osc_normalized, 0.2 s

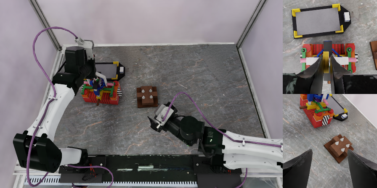R 164 -21 240, 67 73 -13, 73 -60 33, 60. L 377 252 243, 82 -8 -57, -11 -99 -1, 9. Camera -172 6 956, 50 3 -86, 1 -100 -3

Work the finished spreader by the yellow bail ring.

[0.000, 0.000, 0.000, 0.000, 0.000, 0.000, -0.43, 0.002, 0.002, -0.021, -0.001, 0.008, 0.000, 1.00]
